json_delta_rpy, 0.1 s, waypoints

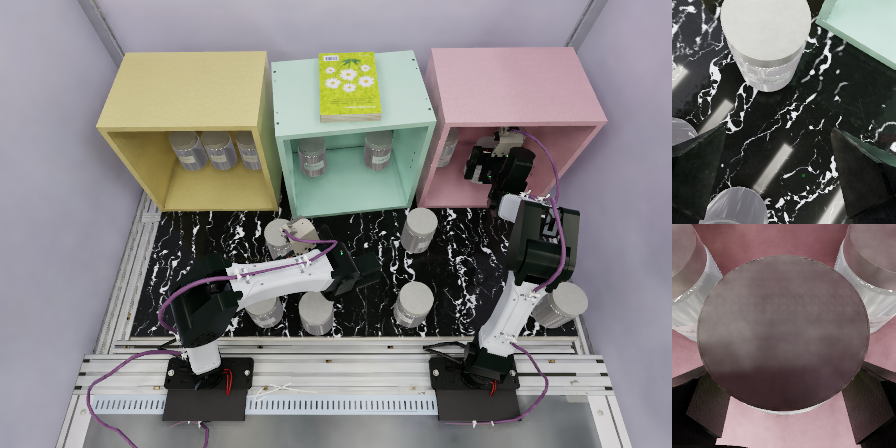R 550 -404 98, 94 0 -33, -1 -100 -3, 80. L 242 85 121, 71 46 -53, 58 -81 8, 87. Camera -144 4 974, 49 1 -87, 0 -100 -1

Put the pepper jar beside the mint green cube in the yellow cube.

{"right": {"position": {"x": 15.1, "y": 4.6, "z": 14.1}, "rotation": {"roll": -0.5, "pitch": -1.5, "yaw": 0.4}, "grip": 0.57}, "left": {"position": {"x": -6.9, "y": 9.4, "z": -5.1}, "rotation": {"roll": 4.8, "pitch": 1.9, "yaw": 0.0}}}
